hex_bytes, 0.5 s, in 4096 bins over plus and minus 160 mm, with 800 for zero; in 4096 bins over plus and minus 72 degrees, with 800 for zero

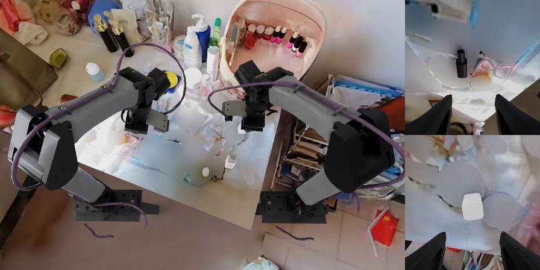R 156 709 299, -3 100 1, 10 -1 100, 55. L -220 701 283, -32 95 -1, -6 -3 -100, 45. Camera 796, 0 94 33, 100 0 0

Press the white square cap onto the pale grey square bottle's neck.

7FA80D84A7FE7FF80A6317C77F69627F97CF8087FE
